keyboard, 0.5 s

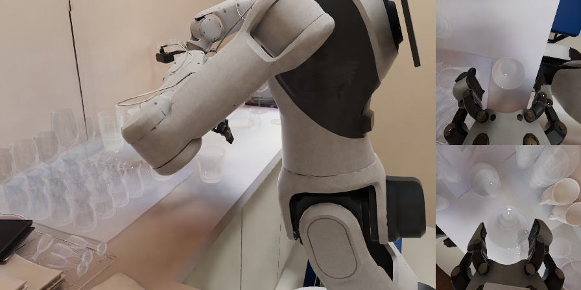R -148 323 1369, -43 86 -26, -52 0 85, 93. L -24 388 1072, 12 87 49, 97 0 -23, 110. Camera 509, 0 35 94, 100 1 0

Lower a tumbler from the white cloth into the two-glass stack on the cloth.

R> a1 f41 s3 x30 L> d2 f30 w1
